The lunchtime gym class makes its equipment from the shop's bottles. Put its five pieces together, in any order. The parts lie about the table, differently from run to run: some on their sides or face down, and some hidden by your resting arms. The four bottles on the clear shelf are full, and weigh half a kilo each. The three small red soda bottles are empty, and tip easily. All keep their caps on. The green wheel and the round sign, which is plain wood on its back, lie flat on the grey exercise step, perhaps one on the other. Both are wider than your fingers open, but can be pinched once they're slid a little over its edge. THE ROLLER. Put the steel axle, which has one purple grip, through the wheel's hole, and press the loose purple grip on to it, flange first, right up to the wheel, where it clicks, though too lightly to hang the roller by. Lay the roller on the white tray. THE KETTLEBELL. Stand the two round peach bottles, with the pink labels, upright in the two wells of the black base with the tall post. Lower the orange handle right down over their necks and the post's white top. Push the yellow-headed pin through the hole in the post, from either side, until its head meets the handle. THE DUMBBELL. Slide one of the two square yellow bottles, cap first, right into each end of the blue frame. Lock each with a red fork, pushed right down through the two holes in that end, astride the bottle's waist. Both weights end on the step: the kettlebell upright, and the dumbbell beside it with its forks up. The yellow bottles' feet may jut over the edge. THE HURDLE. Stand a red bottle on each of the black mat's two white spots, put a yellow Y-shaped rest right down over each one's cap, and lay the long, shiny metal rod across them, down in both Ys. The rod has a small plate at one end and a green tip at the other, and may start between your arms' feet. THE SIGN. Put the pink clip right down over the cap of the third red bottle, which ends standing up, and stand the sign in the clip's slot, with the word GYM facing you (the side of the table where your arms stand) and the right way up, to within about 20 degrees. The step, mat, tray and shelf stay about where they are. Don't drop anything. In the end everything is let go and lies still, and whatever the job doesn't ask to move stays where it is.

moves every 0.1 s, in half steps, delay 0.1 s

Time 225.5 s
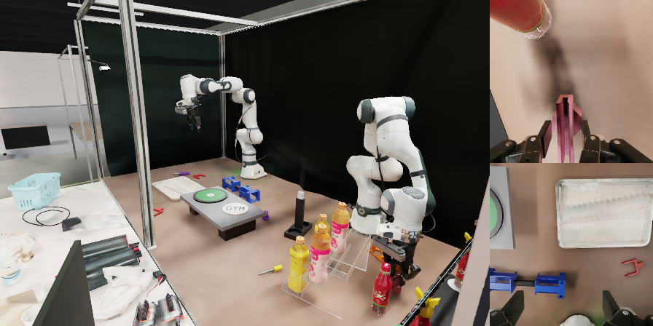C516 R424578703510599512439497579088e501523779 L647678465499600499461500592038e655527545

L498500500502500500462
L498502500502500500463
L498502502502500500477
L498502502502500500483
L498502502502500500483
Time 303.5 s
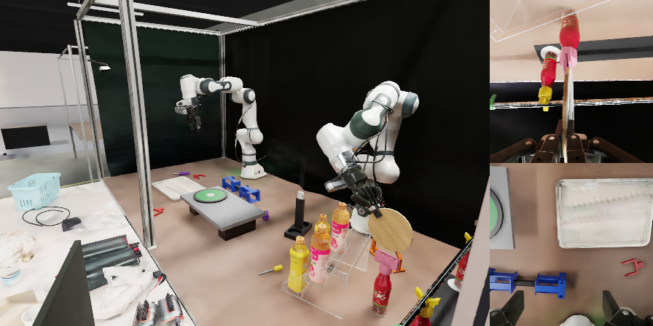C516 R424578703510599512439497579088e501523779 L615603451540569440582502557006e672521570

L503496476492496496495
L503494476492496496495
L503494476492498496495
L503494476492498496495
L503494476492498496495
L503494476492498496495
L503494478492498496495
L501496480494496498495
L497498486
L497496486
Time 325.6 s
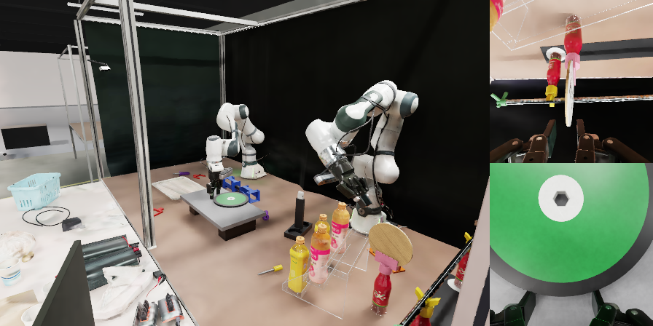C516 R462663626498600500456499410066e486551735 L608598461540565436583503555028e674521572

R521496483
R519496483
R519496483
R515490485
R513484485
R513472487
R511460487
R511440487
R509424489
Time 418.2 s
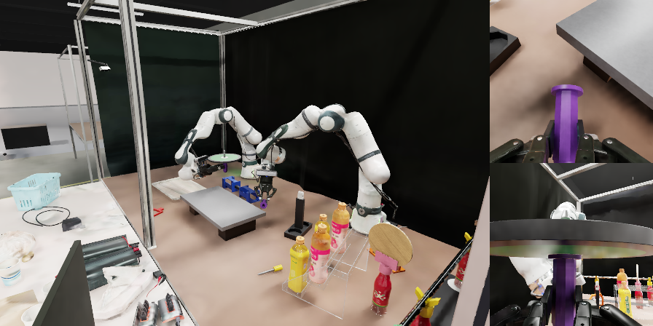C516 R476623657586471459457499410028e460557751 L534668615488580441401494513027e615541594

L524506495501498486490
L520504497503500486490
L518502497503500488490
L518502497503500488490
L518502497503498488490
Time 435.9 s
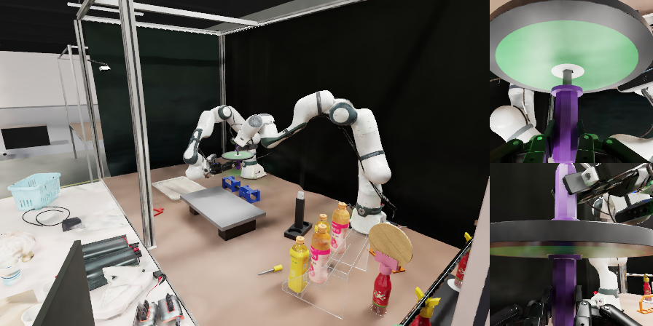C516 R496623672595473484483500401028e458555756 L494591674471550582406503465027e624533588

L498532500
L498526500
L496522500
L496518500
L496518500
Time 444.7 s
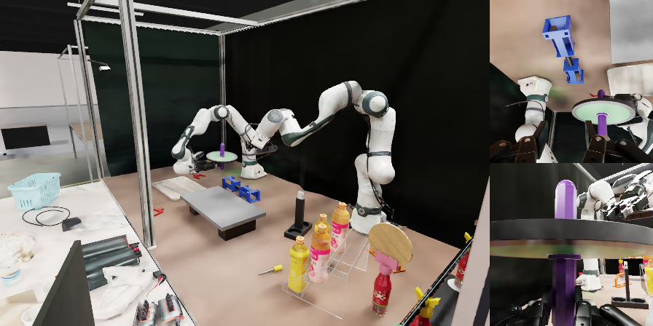C516 R467629685593483468468505405028e454554766 L517590627473561575408507462047e652521578

R427522551514510507490e485500543 L546510433488498493500
R442516540512508505490 L535504448492498494500
R438520540513512509490 L537504446490496495505
R434524540515512511490 L539508442488496495505
R429528544517514515490 L544510433486496493505
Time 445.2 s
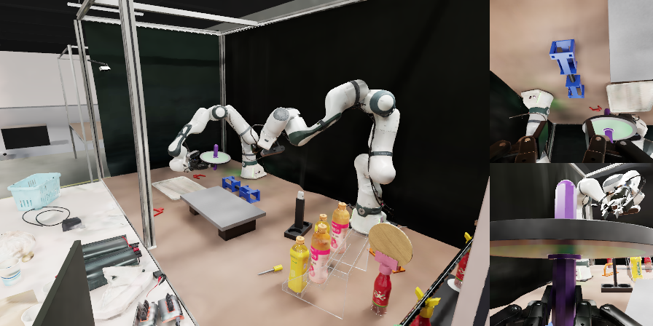C516 R455632692591489460461508408028e452554772 L525592616476567570409509460049e658521577

R444520537515510511490 L533504450490498495500
R442520540515514511490 L535504446488496495500
R438522542517516513490 L537506442486496493500
R429528546519518517490 L542508431481496491500
R446520541515512511490 L531502450488496495500
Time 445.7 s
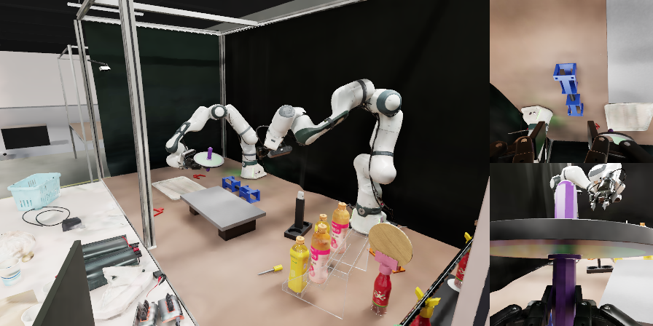C516 R443636697586500450450510414028e452552776 L533595604479575562410510457052e664520577

R443520544515514513490 L533500448486496495500
R439524544515514515490 L537504442484496493500
R429530546517518517490 L542508431479494491500
R446522539515512511490 L529502448486496495500
R443522544513512513490 L531502448486496495500
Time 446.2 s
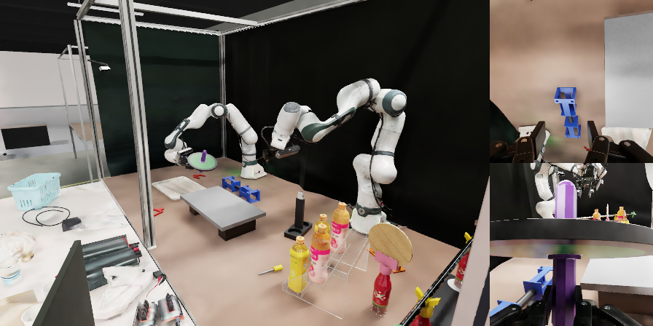C516 R430641704579513440439510421028e453550779 L540598591482583553413511453052e669520578

R439526544513514513490 L535504444484496495500
R427530549515516517490 L540506433480494493500
R446522541513512511490 L529502450484496495500
R445522543511510511490 L531500448484496495500
R439526546511510513490 L533502444482496495500
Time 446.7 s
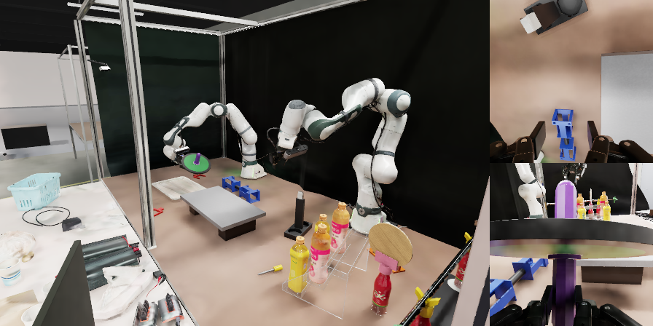C516 R418645710571524434431508428028e453549782 L548600579486589543415511448052e673520579

R427532551511512515490 L538506432480494493500
R444526541509508511490 L527502450486496497500
R443528544507508510490 L529502448486496497500
R439534546507506510490 L533504442484496495500
R427542551507508512490 L538506432480496495500e515504523
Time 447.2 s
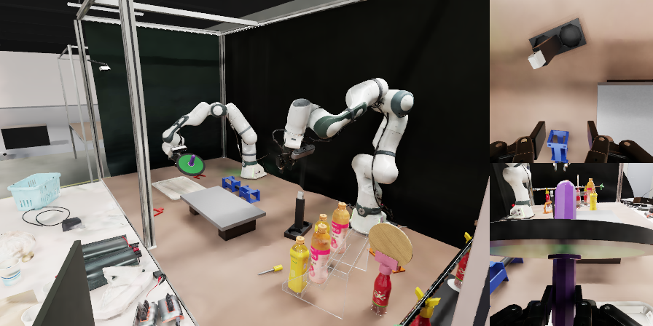C516 R406647716563534430425505435028e453549784 L555603567490594532418510444052e676521580

R442538542504504508490 L527500450486498497500e511502521
R438544542502504508490 L529500448486498497500
R435550544502502508490 L531502444484498497500
R423558549505504510490 L536506436482498497500
R440548540502502506490 L523502455486500499500
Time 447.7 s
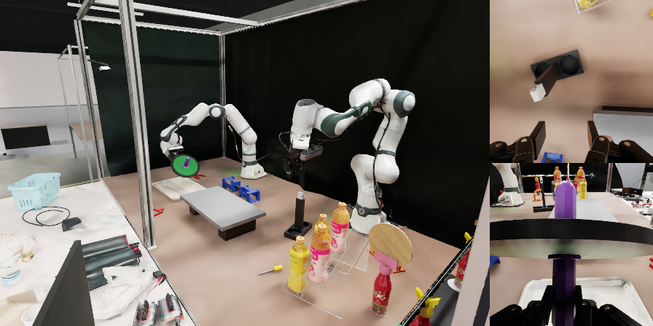C516 R395651723556540428421501439028e450552786 L563605555493597523421509440052e678521582

R444552537502502504490 L525502452486500499500
R448554537502500504490 L529504444484500499500
R446560539502500506490 L536506432484500499500
R460550532 L523502449488500501500
R470550526 L525502446488502503500
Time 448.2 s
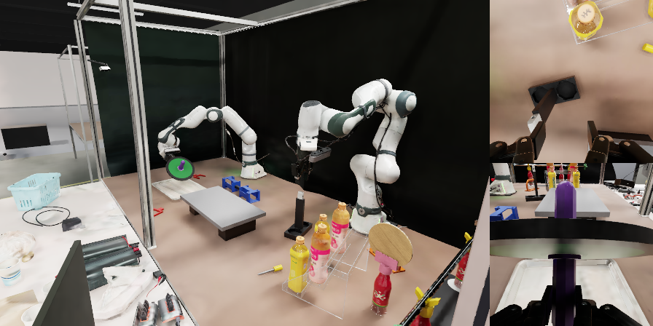C516 R384658728552544427419499442028e445559787 L571608543497599514423507436052e680521584

R477552521 L526504440488504503500
R481554521e473548522 L530506428486504503500
R485546519e477540521 L517504445490506505500
R489542517 L516506441490506505500
R493536512 L520510435488508505500
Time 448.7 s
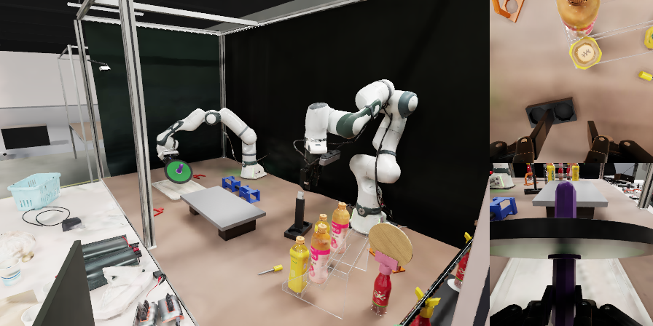C516 R381664730552545427419498441028e442564788 L579610532500600509426506433052e682522585

R497536510 L524512426488508505500
R499530510 L515508443490508507500
R498532508 L511510447490508507500
R499532510 L507510453490510507500
R499532510 L507512455490510507500
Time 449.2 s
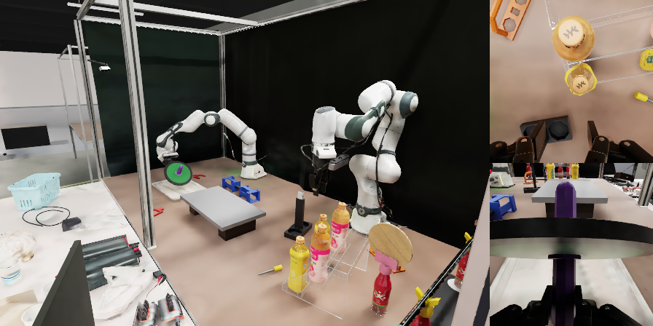C516 R380667730552545427419498441028e441566789 L585614521502600504427504431052e682522585

R499532510 L506510460492510506500
R499528510 L500506466494510506500
R499526510 L494506472494510506500
R501524510 L490506475494510506500
R501524510 L489508477494510506500
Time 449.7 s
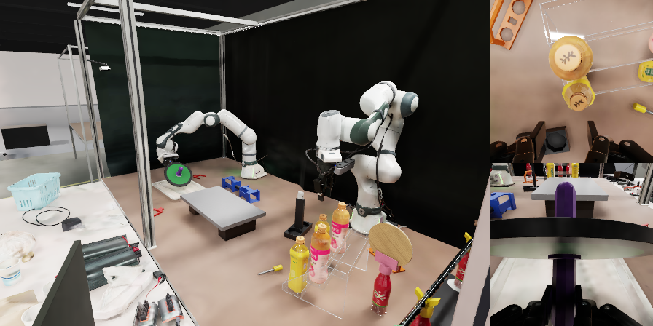C516 R380669730552545427419498441028e440568789 L589617516502600502428503431052e682522585

R501524510 L489508477494510506500
R501524510e491518525 L489510477494510504500
R501524510e492518527 L487510477494510504500
R498522508 L485506479496510504500
R499520510 L483502481496510506500
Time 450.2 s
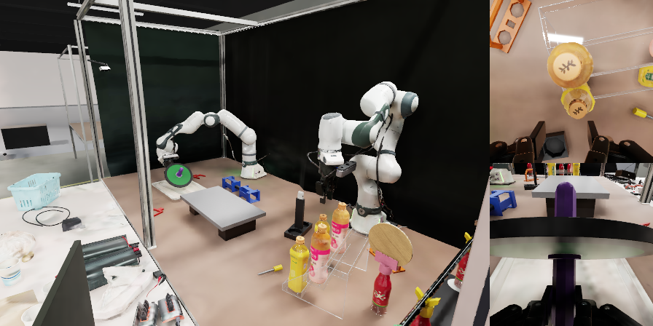C516 R380670730552545428419498441028e440568789 L590619515502600501428503431052e682522585

R499518510 L481500483496512506500
R498516508 L479498483496512506500
R498516508 L479496485496510504500
R500516508 L479496485496510504500
R500516508 L479496485496510504500
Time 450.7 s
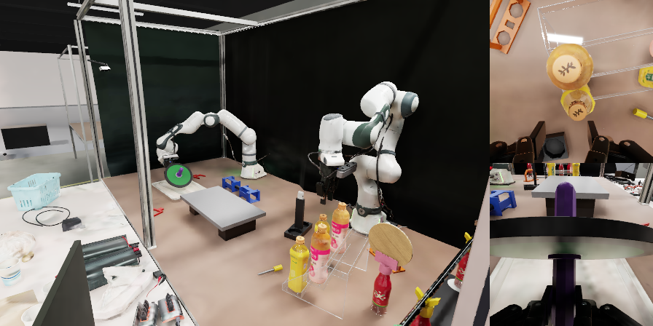C516 R380670730552545427419498441028e440569790 L591620514502600501428502431052e682522585

R500516508 L479496485496510504500
R500516508 L479496485496510504500
R500518508 L479496485496510504500
R498516508 L481496487496508504500
R498512506 L485498489498506502500
R498506504 L490500493
L492500494
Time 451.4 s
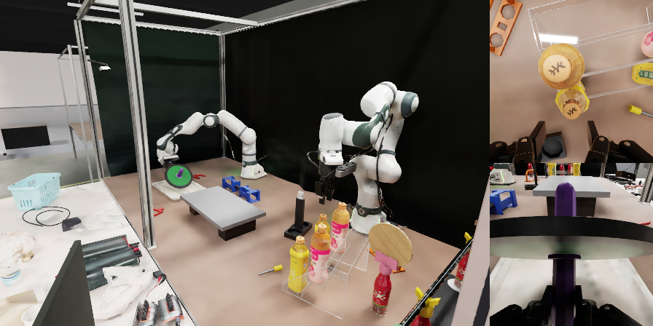C516 R380672731552545427419498441028e439570791 L589619513500600500425500434052e682522585

L492500494
L492500494
L492502494
L494502496
L494500496
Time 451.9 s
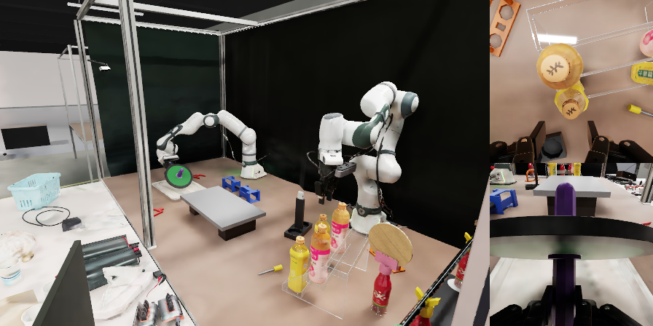C516 R380672731552545427420498441028e439570792 L589619513499600499425499434052e682522585

L494500496
L494498496
L494498496
L494498496
L496498496
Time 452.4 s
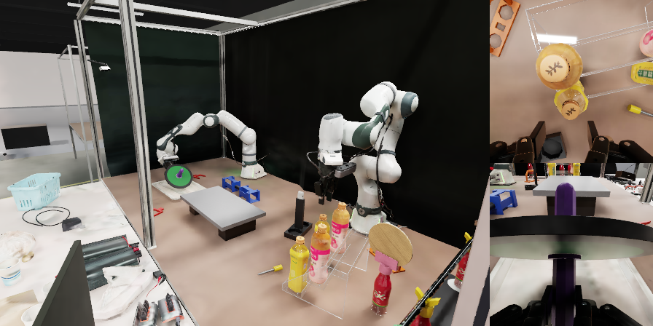C516 R380673731552544427419498441028e439571792 L589619513500600499425499434052e681522584

L496500498
L496500498
L496500498
L496498498
L496498498
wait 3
R500504500
R500508500
R500512500500502498490
R500516500
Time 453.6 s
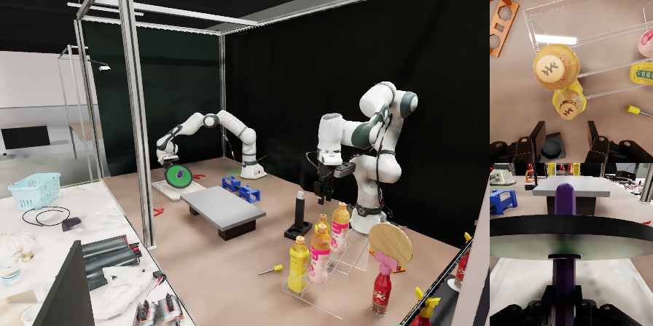C516 R380673731552544427419498441028e439571792 L588619512500600499425499434052e680522584

R498518500498502498490
R496518500
R494518500 L502500504
R492516500496502498490 L502500504
R492514500 L502500504
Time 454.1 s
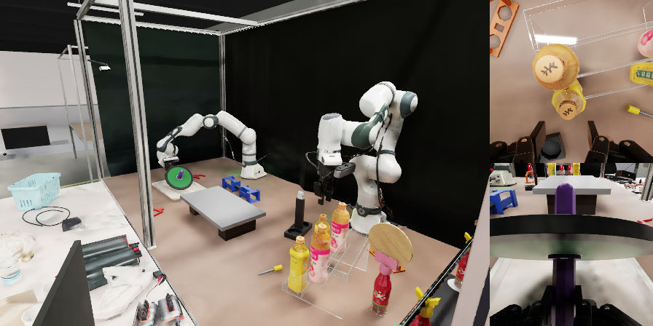C516 R381676732553543427419500441028e438573792 L588619512500600499425499434052e680521584

R492512500 L502500504
R494510498 L502500504
R496508498 L502500504
R496506498 L502500504
R496506498e497508512 L502500504
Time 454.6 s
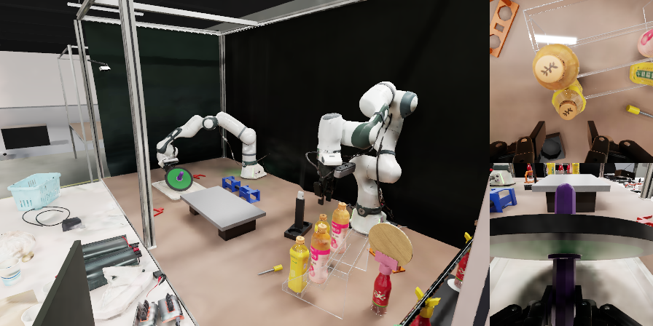C516 R380678732553543427419500441028e437575793 L588619512500600499425499434052e680521584

R496506498e497508514
R496508498
R494508498
R494508498
R494508498
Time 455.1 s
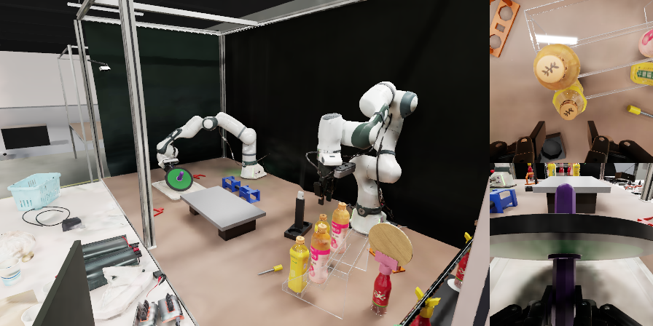C516 R381679732553542426419500441028e437576794 L588619512500600499425500434052e680521584

R496506496
R496506496
R496506496
R496506498
R496506498
R496506498
R496504498
R498504500
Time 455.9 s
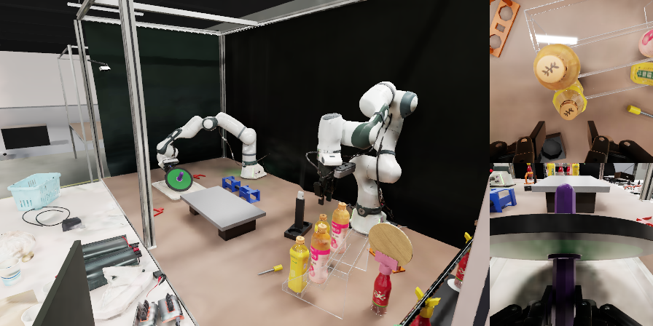C516 R380679732553542426419499441028e437577794 L588619512500600500425500434052e680521584

R498504500
R498504500
R498504500
R498504500
R498504500
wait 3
R500502500500500502514
R500502500500500502514
R498500504500500500514
R495496510500500500507
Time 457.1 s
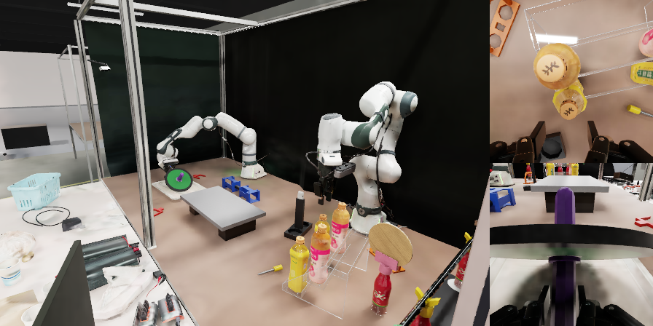C516 R380679731553542426419499442038e437577794 L588619512500600500425500434052e680521584

R489494521
R486490529
R478484541
R473480552
R464476564
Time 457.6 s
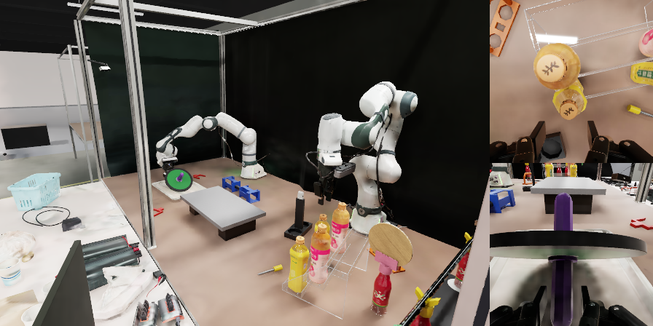C516 R376676735552542425418498442042e437577796 L588619512500600500425500434052e680521584

R458472571
R465482558
R475452550506498502500
R484422541510496505500
R500388526519496511500
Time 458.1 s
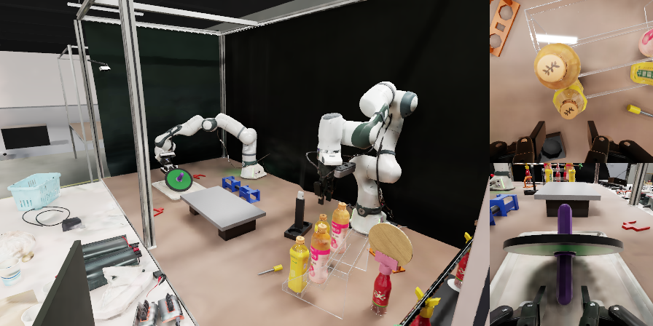C516 R369668746551542425418498443042e437578801 L588619512500600500425500434052e680522584

R515362517527496514500
R538348506535498518500
R562350498541498522500
R585372489546500525505
R601394484548502529505
